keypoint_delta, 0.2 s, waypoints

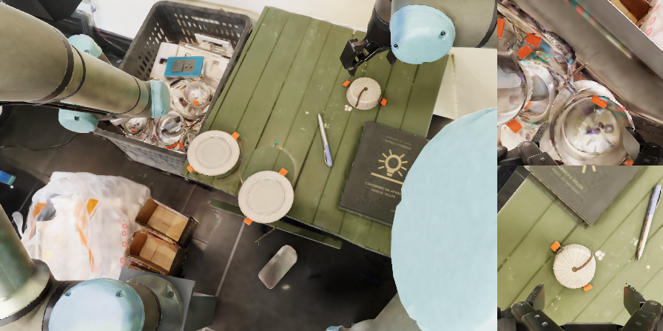R 203 649 468, -4 100 5, -95 -3 -32, 87. L -407 872 485, 0 100 0, -94 0 -34, 81. Camera 765, -9 93 36, 100 9 0

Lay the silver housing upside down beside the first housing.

R488483480478502530471487526 L500475500538501513462501485
